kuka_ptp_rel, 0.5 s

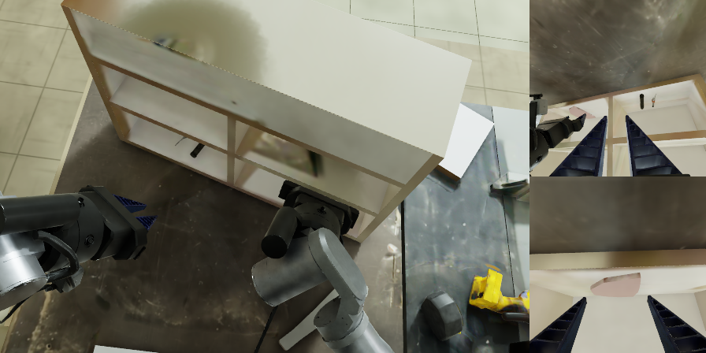R joints -46 -7 29 -90 16 88 147, 550 -91 37, 66 -20 -72, 29 96 1, 78. L joints -39 84 -24 -124 81 61 -106, 421 206 145, 43 -31 -85, 59 81 0, 25. Camera 195 45 829, 42 -2 -91, 11 -99 8

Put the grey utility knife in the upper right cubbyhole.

R: PTP_REL {A1 6.46, A2 -5.20, A3 1.08, A4 -17.56, A5 -8.49, A6 4.63, A7 -10.64}
R: GRIP(78.5)
L: GRIP(25.9)
